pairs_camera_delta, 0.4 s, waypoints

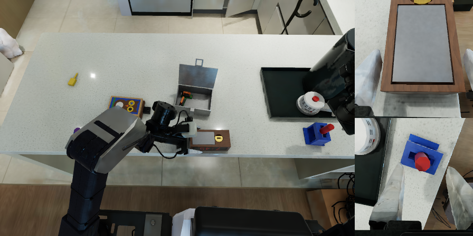R 498 11 610, 33 34 88, 23 88 -42, 41. L 71 76 695, 87 21 44, -2 91 -42, 81. Camera 691, 0 -43 -90

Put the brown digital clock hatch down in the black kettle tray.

R: position x=-1 y=-1 z=-4 rotation rx=+0.6 ry=+0.2 rz=-0.2 grip=+1 | L: position x=+0 y=+0 z=+2 rotation rx=-0.4 ry=-0.3 rz=-0.2 grip=-60
